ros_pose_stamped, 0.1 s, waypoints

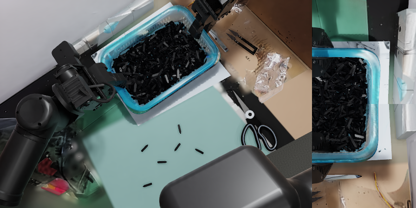R 446 -242 64, -1 8 -100, 13 -99 -8, 20. L 411 41 60, 3 -29 -96, 12 -95 29, 18. Camera 155 51 1010, 17 -9 -98, -46 -89 0
right_pose: {position: {x: 0.4464, y: -0.2419, z: 0.0639}, orientation: {x: -0.997, y: -0.063, z: 0.004, w: 0.040}}
right_gripper: {position: 0.0200}
left_pose: {position: {x: 0.4113, y: 0.0412, z: 0.0596}, orientation: {x: 0.987, y: 0.060, z: 0.006, w: 0.147}}
left_gripper: {position: 0.0177}

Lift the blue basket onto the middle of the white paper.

right_pose: {position: {x: 0.4497, y: -0.2433, z: 0.0602}, orientation: {x: -0.998, y: -0.059, z: 0.000, w: 0.034}}
right_gripper: {position: 0.0000}
left_pose: {position: {x: 0.4132, y: 0.0445, z: 0.0558}, orientation: {x: 0.988, y: 0.058, z: 0.006, w: 0.145}}
left_gripper: {position: 0.0000}
